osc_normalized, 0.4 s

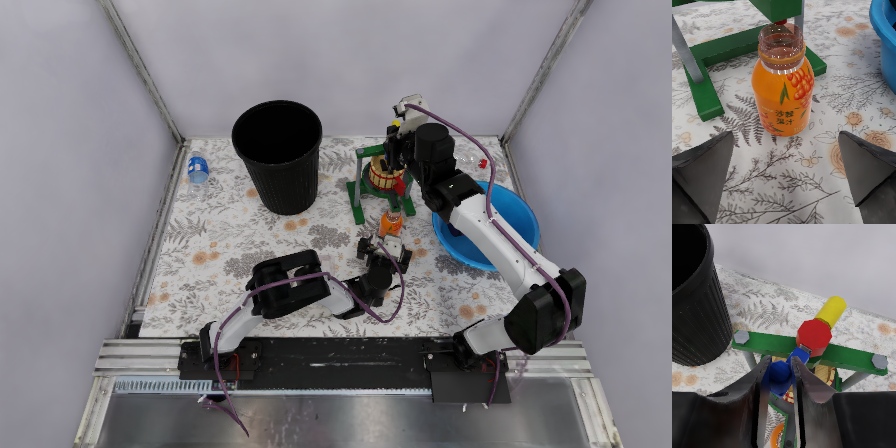R 416 -109 335, 91 35 -23, 36 -93 2, 18. L 292 -123 75, 96 -29 -4, -29 -96 -2, 86. Camera -177 8 961, 51 1 -86, 1 -100 -1

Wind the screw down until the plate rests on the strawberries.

[0.001, 0.002, -0.001, 0.000, 0.000, 0.000, 1.00, 0.000, 0.000, 0.000, 0.000, 0.000, 0.000, -0.95]
